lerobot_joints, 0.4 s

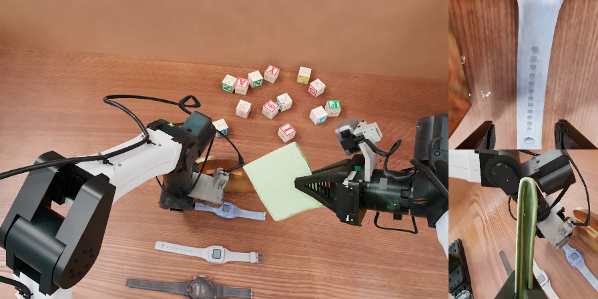R joints -6 81 73 -62 -64 -35, 296 -124 287, 23 88 -43, 74 -44 -51, 5. L joints -25 123 84 -51 0 66, 355 90 19, 0 0 -100, -100 0 0, 37. Camera 40 -17 805, 50 3 -87, 10 -99 2
{"right_j1.pos": -5.6, "right_j2.pos": 81.2, "right_j3.pos": 72.8, "right_j4.pos": -61.9, "right_j5.pos": -63.6, "right_j6.pos": -34.8, "right_grip.pos": 5, "left_j1.pos": -24.5, "left_j2.pos": 123.2, "left_j3.pos": 83.6, "left_j4.pos": -51.4, "left_j5.pos": -0.4, "left_j6.pos": 65.7, "left_grip.pos": 41}

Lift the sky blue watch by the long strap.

{"right_j1.pos": -5.6, "right_j2.pos": 81.2, "right_j3.pos": 72.8, "right_j4.pos": -61.9, "right_j5.pos": -63.5, "right_j6.pos": -34.9, "right_grip.pos": 0, "left_j1.pos": -24.3, "left_j2.pos": 123.8, "left_j3.pos": 81.9, "left_j4.pos": -50.6, "left_j5.pos": -0.2, "left_j6.pos": 66.2, "left_grip.pos": 40}
